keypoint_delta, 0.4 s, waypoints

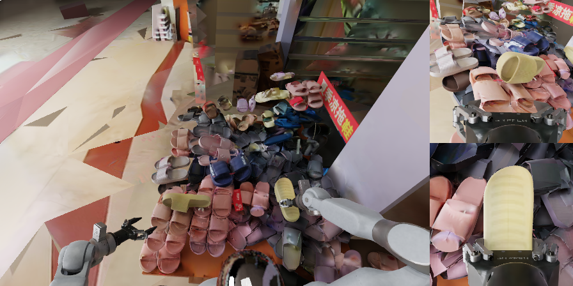R 395 995 513, -4 91 40, 100 1 6, 83. L -287 921 383, 55 54 64, 83 -25 -49, 102. Camera 1263, 1 72 69, 100 -1 0

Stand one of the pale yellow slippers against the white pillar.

R522476483458442523366489525 L595476519526446464564511470
